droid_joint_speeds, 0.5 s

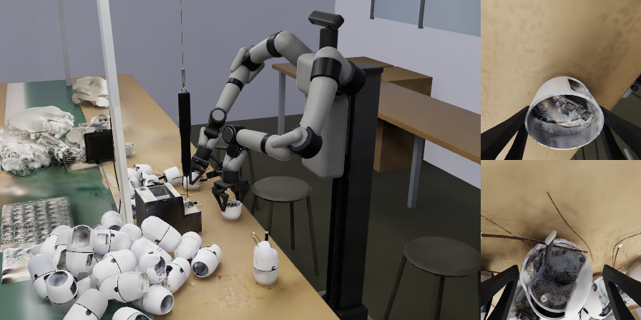R joints -40 69 -74 -104 -69 -5 -29, 389 -264 39, 41 4 -91, 36 91 20, 89. L joints -32 23 -65 -106 21 88 -14, 337 19 45, 0 1 -100, -93 -37 -1, 69. Camera 930 1692 857, -33 -88 -34, -94 35 0

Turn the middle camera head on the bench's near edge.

[0.00, 0.00, 0.00, 0.00, 0.00, 0.00, 0.00, 0.00, -0.01, 0.00, 0.00, 0.01, 0.00, 0.00, -0.02, 0.36]
